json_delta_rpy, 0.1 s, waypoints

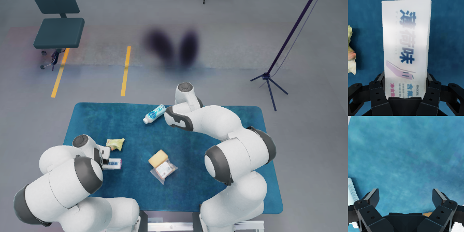R 501 -83 174, 1 1 -100, -92 -39 -1, 85. L 290 382 76, 0 -1 -100, -100 5 0, 55. Camera -94 -2 1265, 50 -3 -87, -4 -100 1

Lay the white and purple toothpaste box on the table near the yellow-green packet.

{"right": {"position": {"x": 39.8, "y": 49.1, "z": -13.1}, "rotation": {"roll": -0.6, "pitch": 0.6, "yaw": 2.6}}, "left": {"position": {"x": 0.1, "y": 6.1, "z": -39.6}, "rotation": {"roll": 1.0, "pitch": -0.1, "yaw": 1.2}, "grip": 0.18}}
